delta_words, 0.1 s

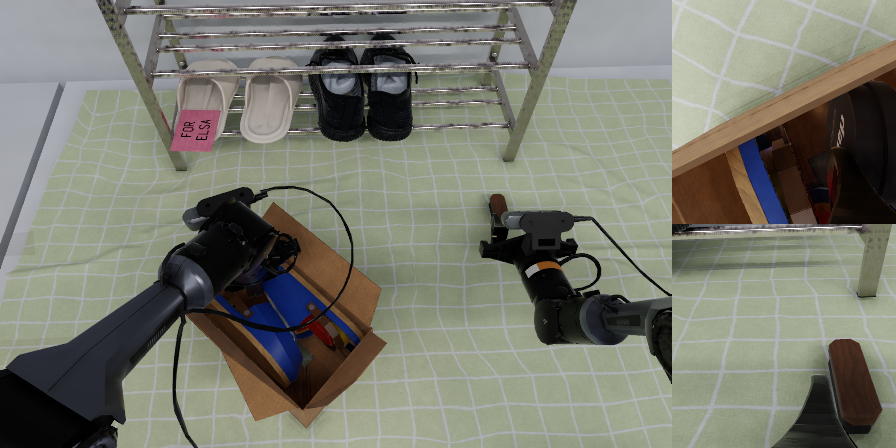R 293 706 461, -3 37 93, 100 0 3, 55. L -127 670 345, -12 95 28, 93 1 38, 23. Camera 777, 0 84 54, 100 0 0

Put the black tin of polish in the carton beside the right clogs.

R close 1 L left 2 down 15 away 1 tipnear 1 close 23
